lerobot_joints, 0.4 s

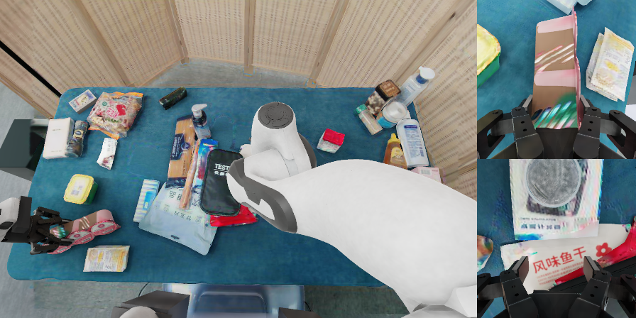R joints 10 18 12 -130 -7 148 93, 498 -51 80, 0 0 -100, -93 37 -1, 68. L joints 22 18 34 -141 -36 123 98, 242 518 43, 5 -52 -85, -85 -47 24, 51. Camera 230 -16 840, 36 6 -93, 12 -99 -1
{"right_j1.pos": 9.6, "right_j2.pos": 18.2, "right_j3.pos": 11.9, "right_j4.pos": -130.2, "right_j5.pos": -7.2, "right_j6.pos": 148.0, "right_j7.pos": 93.4, "right_grip.pos": 80, "left_j1.pos": 21.9, "left_j2.pos": 18.4, "left_j3.pos": 34.5, "left_j4.pos": -140.7, "left_j5.pos": -35.7, "left_j6.pos": 123.2, "left_j7.pos": 98.1, "left_grip.pos": 61}

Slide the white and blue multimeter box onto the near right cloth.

{"right_j1.pos": 10.7, "right_j2.pos": 24.6, "right_j3.pos": 10.3, "right_j4.pos": -129.6, "right_j5.pos": -9.7, "right_j6.pos": 153.2, "right_j7.pos": 94.0, "right_grip.pos": 80, "left_j1.pos": 21.9, "left_j2.pos": 17.8, "left_j3.pos": 35.4, "left_j4.pos": -140.0, "left_j5.pos": -33.8, "left_j6.pos": 122.5, "left_j7.pos": 97.3, "left_grip.pos": 90}
